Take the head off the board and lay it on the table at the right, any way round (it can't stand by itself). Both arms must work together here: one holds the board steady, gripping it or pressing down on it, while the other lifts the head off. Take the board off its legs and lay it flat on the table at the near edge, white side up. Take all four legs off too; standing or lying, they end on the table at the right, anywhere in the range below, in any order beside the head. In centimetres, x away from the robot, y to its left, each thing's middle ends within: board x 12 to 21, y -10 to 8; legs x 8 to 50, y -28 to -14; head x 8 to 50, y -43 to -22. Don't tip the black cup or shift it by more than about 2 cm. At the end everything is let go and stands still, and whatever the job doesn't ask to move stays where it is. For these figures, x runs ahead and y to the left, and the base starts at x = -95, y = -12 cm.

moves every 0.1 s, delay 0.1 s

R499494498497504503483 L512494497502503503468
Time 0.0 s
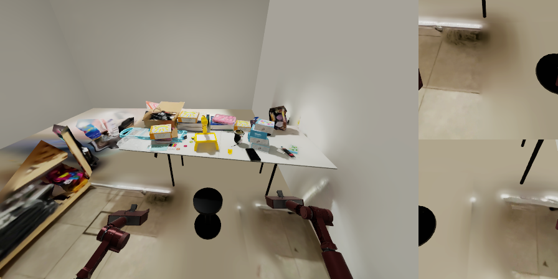C530 R604691399501566575600498500092e607656252 L398702382499566575600501500092e395658233 E500530

R494489497495507507483 L518489493503506507468
R490480497492511511494 L535483488505510512488
R487475495489515514500 L544478485506512515500
R487471494488517516500 L548476484506513516500
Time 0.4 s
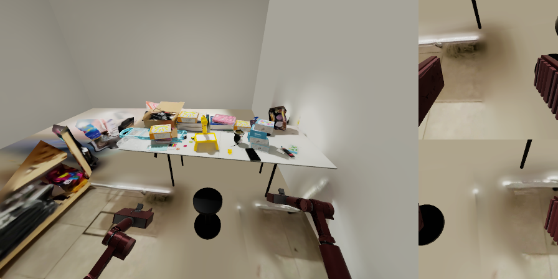C530 R603684397503575566598512482078e600654259 L414692379501559581598517487061e399658228 E500530

R486469494488517516500 L550474484507513516500
R486468495488517516500 L551474483508513516500
R487469494488517516500 L550475484507514516500
R487467495488518517500 L551474484507514517500
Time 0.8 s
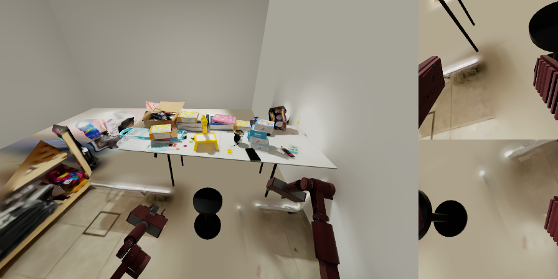C530 R599671394500586551583529452078e591648275 L439679372506550587586542470061e403657222 E500530

R486467495487518517500 L551474485508514517500
R487468495488517516500 L550475485507514516500
R486468494488517516500 L550475485507513516500
R487467494487517517500 L551474485508513516500
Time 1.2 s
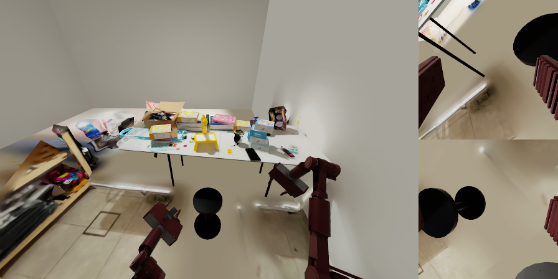C530 R595658391489593536557535426078e585637290 L463666365513541590565565461061e405657222 E500530

R487467495488517516500 L552474486507514516500
R487467494488517516500 L551474486507514517500
R487467494488517516500 L552473487508513516500
R487467494488518517500 L552474487508513516500
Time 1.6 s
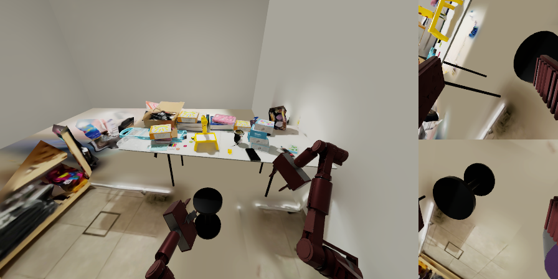C530 R591646388476594525530531410078e582627300 L484656359522535591541581458061e408657226 E500530

R487467494488517516500 L551474487507514517500
R487467494488517516500 L551474487507514516500
R487467494488517517500 L552473487508514516500
R488471495489515515500 L548476488507512515500e512495538
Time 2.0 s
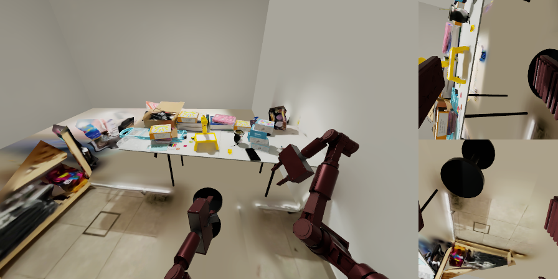C530 R586631385455588516492514401078e580616308 L511641351535530588507593465061e415656239 E500530

R489473495490514513500e502486509 L546477490507511514500e514493541
R491479496493509509500e504493505 L532484494505509511500
R494487498496505506500 L520490497503506507500
R496494499498503503500 L507497500501502504500
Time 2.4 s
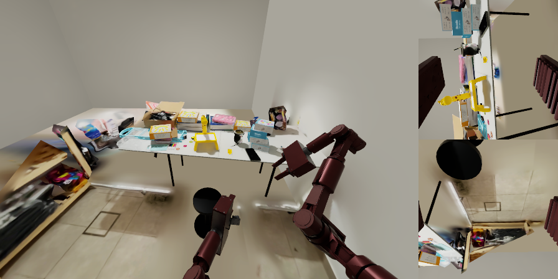C530 R583624383446583515476502403078e580611311 L526633347543529586490596472061e420654250 E500530

R497498500 L499502503e498499506
R497499500 L496504503e496500505
R497500499 L496504503
R498499499 L496504503
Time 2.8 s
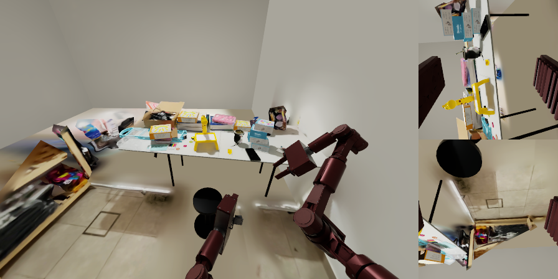C530 R583623383445582515474500403078e580611312 L528632346543530585487595473061e421654252 E500530

R497499500 L496504503
L498503502
L498502501
hold
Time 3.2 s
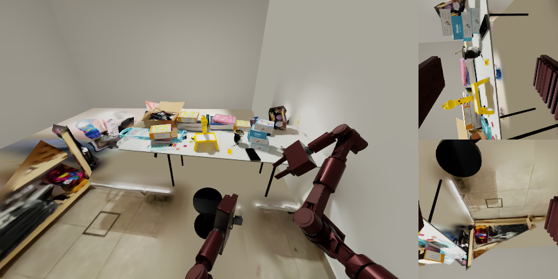C530 R583622383445582515474500403078e580611312 L528632347543530585487595473061e421654252 E500530

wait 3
B505499501
B510498503
B515497504
B518497505
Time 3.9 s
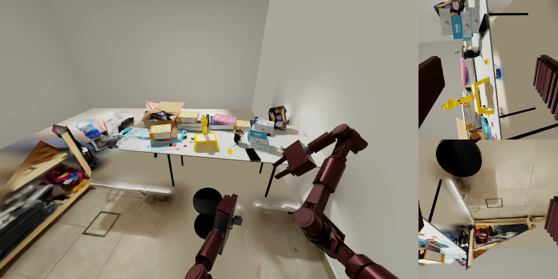C530 R583622384445582515474500403078e580611312 L528633347543530585487595473061e421654253 E500530

B520496505
B520495505
B520495505
B519495506
